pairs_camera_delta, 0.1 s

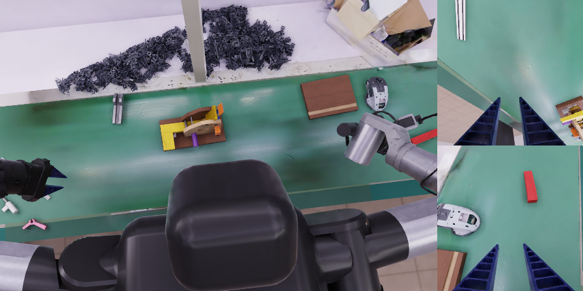R 524 -38 1104, 60 -10 80, 34 93 -13, 40. L -478 111 1059, 31 15 94, 32 -95 5, 30. Camera 1159, 0 -20 -98

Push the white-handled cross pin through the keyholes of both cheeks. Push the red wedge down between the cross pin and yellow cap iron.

R: position x=+52 y=+16 z=+15 rotation rx=+2.6 ry=+12.0 rz=-2.9 | L: position x=-50 y=+24 z=+4 rotation rx=+1.5 ry=-5.2 rz=+5.6 grip=-1
